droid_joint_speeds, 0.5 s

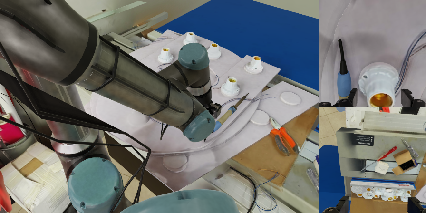R joints 46 -127 110 -96 -70 -41, 376 -332 476, 50 -1 -87, -2 100 -3, 88. L joints 68 -93 140 -156 -83 -21, 456 278 129, 34 1 -94, -1 100 0, 68. Camera -121 -10 768, 55 46 -70, 64 -77 0

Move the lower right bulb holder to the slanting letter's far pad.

[0.00, 0.00, 0.00, 0.00, 0.00, 0.00, 0.00, 0.00, 0.00, 0.00, -0.01, 0.00, 0.00, 0.69]
